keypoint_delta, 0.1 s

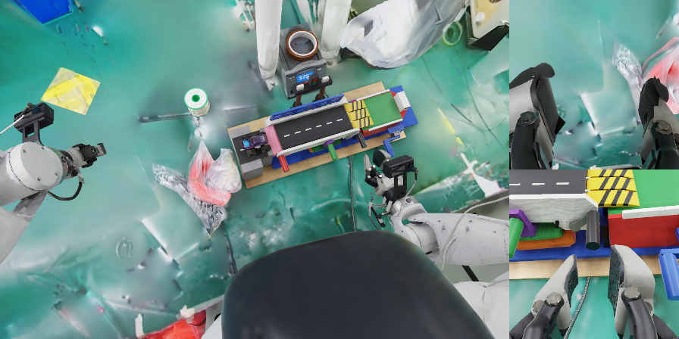R 319 940 250, -35 25 90, 94 12 33, 26. L -375 769 204, 0 92 38, 91 -15 38, 66. Camera 1044, 0 98 22, 100 0 0

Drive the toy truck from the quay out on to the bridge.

R500500500500500500500500500 L469500486495500499495489522
